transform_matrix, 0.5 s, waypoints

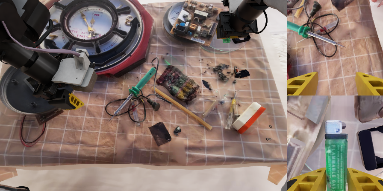R 530 -235 43, 30 3 -95, 8 -100 -1, 22. L 255 162 136, -9 -52 -85, -98 18 0, 44. Camera 54 3 556, 43 4 -90, 5 -100 -2
right matrix: 0.952 0.078 0.295 0.530 0.072 -0.997 0.032 -0.235 0.297 -0.009 -0.955 0.043; gripper: 0.022
left matrix: -0.150 -0.984 -0.095 0.255 -0.837 0.178 -0.517 0.162 0.526 0.002 -0.851 0.136; gripper: 0.044

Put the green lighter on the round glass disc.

right matrix: 0.969 0.077 0.236 0.519 0.075 -0.997 0.020 -0.237 0.237 -0.001 -0.972 0.015; gripper: 0.017
left gripper: 0.043
